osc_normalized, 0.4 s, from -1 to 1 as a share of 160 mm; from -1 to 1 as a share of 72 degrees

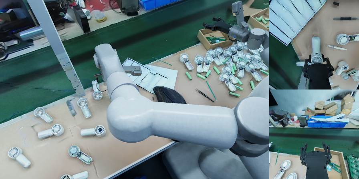R 564 -229 152, 96 14 -26, 13 -99 -3, 70. L 475 413 52, 0 0 -100, -98 18 0, 48. Camera -8 545 903, 45 -24 -86, -48 -88 0

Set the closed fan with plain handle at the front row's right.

[0.000, 0.000, 0.000, 0.000, 0.000, 0.000, -1.00, -0.112, 0.117, 0.072, 0.000, 0.000, -0.259, 0.91]
